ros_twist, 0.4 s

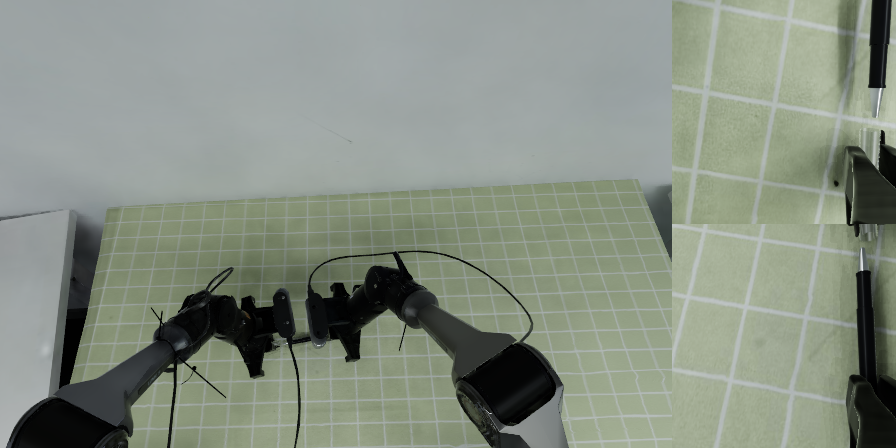R 314 -6 23, -9 48 -87, 99 16 -1, 7. L 299 106 23, 2 -24 -97, -99 -16 2, 10. Camera 74 -34 895, 48 0 -88, -4 -100 -2

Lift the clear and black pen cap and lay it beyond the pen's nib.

right_twist: {linear: {x: -0.001, y: 0.001, z: -0.015}, angular: {x: 0.00, y: 0.00, z: 0.00}}
right_gripper: {position: 0.000}
left_twist: {linear: {x: 0.000, y: 0.000, z: -0.016}, angular: {x: 0.00, y: 0.00, z: 0.00}}
left_gripper: {position: 0.000}
